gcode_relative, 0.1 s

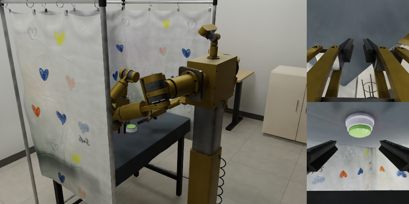R 470 59 75, 71 54 -45, -61 79 0, 90. L 384 317 120, 8 2 -100, -77 -64 -7, 23. Camera -675 1445 875, 55 -76 -34, -81 -59 0

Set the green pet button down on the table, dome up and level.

T1 G91 G1 X-1.3 Y1.2 Z-0.2 A0.1 B0.2 C0.0 S91.0
T2 G91 G1 X0.0 Y0.0 Z0.0 A0.0 B0.0 C0.0 S23.9
